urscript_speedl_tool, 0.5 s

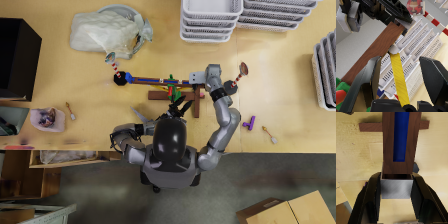R 180 1101 360, 4 100 0, 10 0 99, 30. L 88 1145 309, 68 -38 62, 62 76 -21, 46. Camera 1340, 0 98 22, 100 0 0

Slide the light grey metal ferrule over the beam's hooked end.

speedl(in_tool([0.006, 0.000, -0.010, -0.01, -0.11, 0.00]), a=5) # right
rq_move(167) # right
speedl(in_tool([0.000, 0.000, 0.000, 0.00, 0.00, 0.00]), a=5) # left
rq_move(109) # left
